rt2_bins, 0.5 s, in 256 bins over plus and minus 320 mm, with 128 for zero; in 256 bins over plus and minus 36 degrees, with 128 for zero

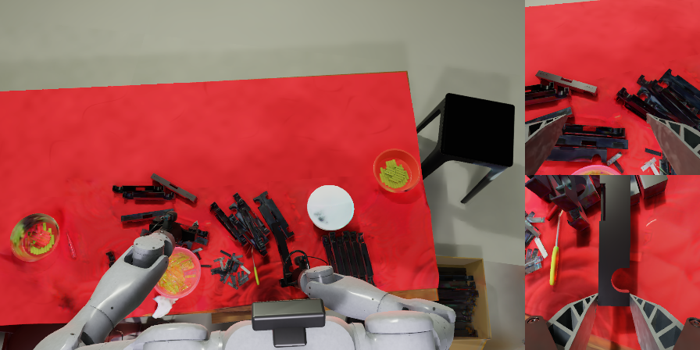R 209 -55 59, 23 28 -93, 21 -95 -23, 29. L 375 281 223, 58 -19 -79, -27 -96 4, 83. Camera 49 30 1524, 34 0 -94, -6 -100 -1

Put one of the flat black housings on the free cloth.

0 108 131 130 140 134 106 255 128 128 128 128 128 128 0
